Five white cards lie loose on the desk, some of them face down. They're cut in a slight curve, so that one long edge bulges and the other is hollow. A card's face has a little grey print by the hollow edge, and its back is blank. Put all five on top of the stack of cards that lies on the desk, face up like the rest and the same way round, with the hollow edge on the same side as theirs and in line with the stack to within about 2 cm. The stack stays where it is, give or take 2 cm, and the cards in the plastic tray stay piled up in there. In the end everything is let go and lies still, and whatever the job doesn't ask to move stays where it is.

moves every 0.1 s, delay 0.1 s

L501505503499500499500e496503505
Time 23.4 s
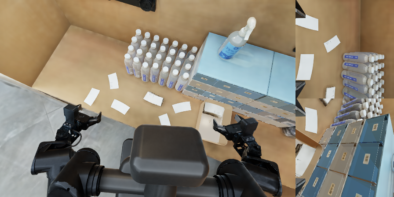C575 R593691281486557581598499518107e575664159 L427693292527559576594501466107e421661171

L502517511495502498500e485512519
L504533521491504497500e471521538
L504542531487505498500e461525556
L499546533483506502500e456521570
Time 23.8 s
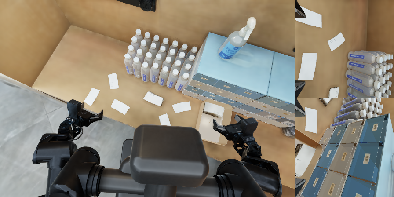C575 R593691281486557581598499518107e575664159 L428703297531566568593494463107e414665180

L488541534482506508500e456512577
L475533531482504512500e459500576
L465521525484502514500e465491568
L462510519487500514500e474487553
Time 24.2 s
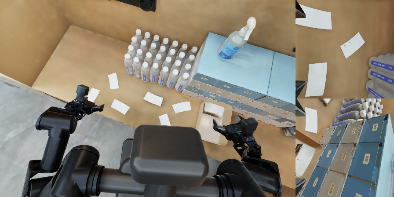C575 R593691281486557581598499518107e575664159 L421720308525585546591495460107e399669207

L473502512492499510500e484489533
L488499506497500504500e493495515
L497500502
hold
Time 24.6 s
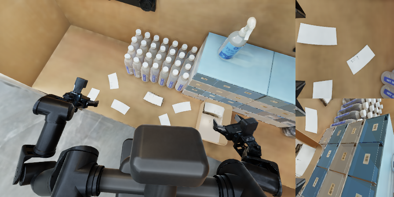C575 R593691281486557581598499518107e575664159 L412721312515591538592501460107e392666220

hold
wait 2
L501501501e500501503
L506506504498501499500e501501509
L511513508496502498500e501502519
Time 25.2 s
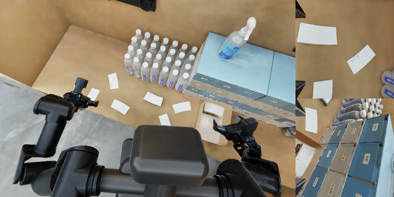C575 R593691281486557581598499518107e575664159 L413722312516592537592500460107e393666222

L515518511493503498500e501501527
L516521512492504499500e501500534
L514522514491505500500e501497538
L508523513490504502500e501494541
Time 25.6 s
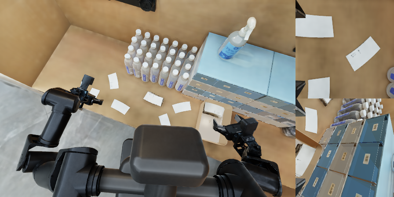C575 R593691281486557581598499518107e575664159 L419731316519595525589494456107e393665233

L501520512489503504500e501490542
L491517511489502506500e501487540
L482513510490501508500e501484537
L475509508491500509500e500483532
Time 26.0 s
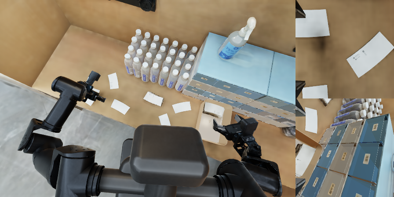C575 R593691281486557581598499518107e575664159 L418738319514598512588493454107e394662246

L471504507492499509500e500483527
L471501505494498508500e499485521
L475499504496498507500e499487515
L484498502497499504500e499492509
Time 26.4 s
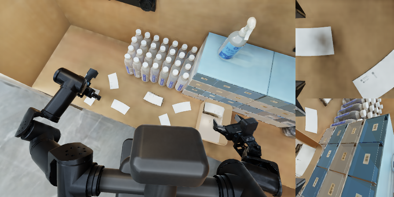C575 R593691281486557581598499518107e575664159 L407740321503600502590498456107e394656256

L493499502e500497504
L498500500
hold
hold
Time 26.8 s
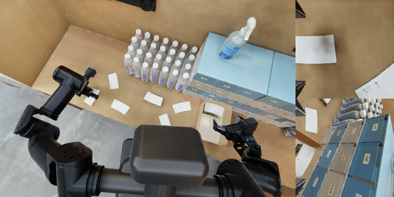C575 R593691281486557581598499518107e575664159 L404740322500600500590500456107e394655258

hold
L501505499500500500466
L501512499501499501466
L501515499501499501474
L502512498500500500492
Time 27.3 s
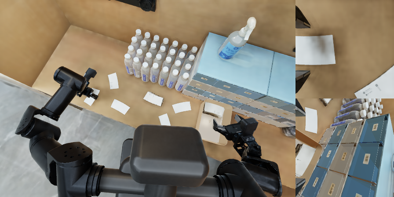C575 R593691281486557581598499518107e575664159 L404742322500600501590501457077e394656258

L501505500e499496503
L501502499e498494504
L497500501
L498502501
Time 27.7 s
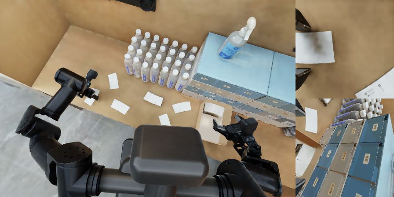C575 R593691281486557581598499518107e575664159 L405745322500600500590500457073e394656258

L500504501
L500504501
L501504501
L501504500e499495504
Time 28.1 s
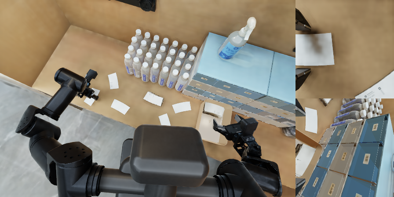C575 R593691281486557581598499518107e575664159 L404745322500600501590501457074e394655258

L501503500500500500493e498493504
L500502499499501500493
L501501499500501500488
L501501498500500500490
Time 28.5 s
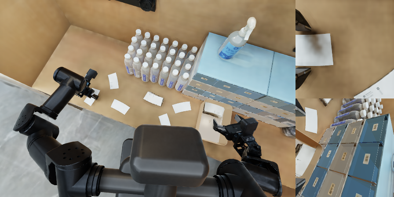C575 R593691281486557581598499518107e575664159 L404745323500600501590500457069e394653260

L501501497500500500486
L500502497499500500489
L500502496499500500492e498494503
L500502496499500500494e497493503
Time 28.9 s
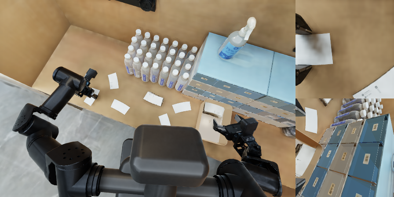C575 R593691281486557581598499518107e575664159 L404744323500600502590500457060e393652259

L500494496499501501494
L500486497499500501495
L515478501501504493505
L530475504503508486500
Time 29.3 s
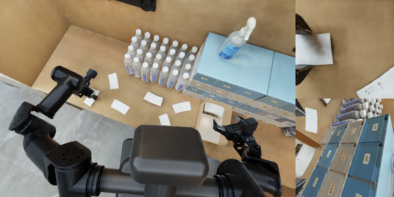C575 R593691281486557581598499518107e575664159 L406741321502600500590498456060e391650259

L536475502503510484500
L537475500503510484500e488481495
L537475500503510484500e489482496
L535475501503510485500
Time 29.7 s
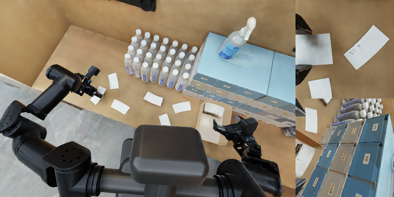C575 R593691281486557581598499518107e575664159 L421731322525597502581480445060e387644257

L537475501503510485500
L537475500503510484500
L537475500503510484500
L536476500503510485500
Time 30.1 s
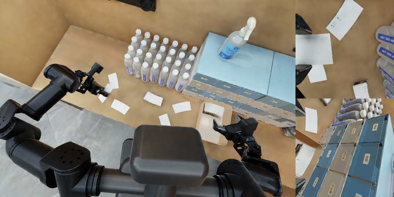C575 R593691281486557581598499518107e575664159 L438720321550587499563463432060e385640256

L537476501504510484500
L537476501503510484500
L536476500503509484500
L539475501503509484500
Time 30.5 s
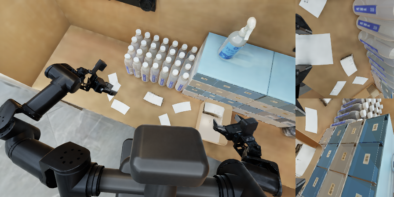C575 R593691281486557581598499518107e575664159 L453710322568573495544454423060e385640256

L539475500503510483500
L540475500503510483500
L537476501503509484500
L538475501503510484500
